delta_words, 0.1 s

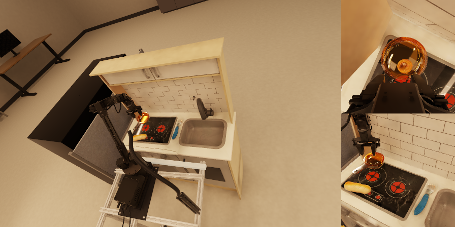R -490 691 721, 0 100 0, 99 0 14, 39. Camera 837, -27 70 66, 93 36 0

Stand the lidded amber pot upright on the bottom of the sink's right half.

R left 9 up 4 near 15 cw 9 open 1
